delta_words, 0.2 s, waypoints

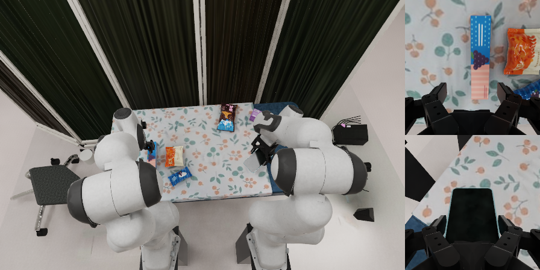R 255 1104 536, -34 91 -23, -61 -2 79, 75. L -329 1072 558, 0 100 0, 100 0 7, 74. Camera 1226, -2 85 52, 100 2 0

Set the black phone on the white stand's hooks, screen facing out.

R right 47 up 20 near 5 tipaway 6 tipright 9 close 40 L right 0 tipaway 0 open 1
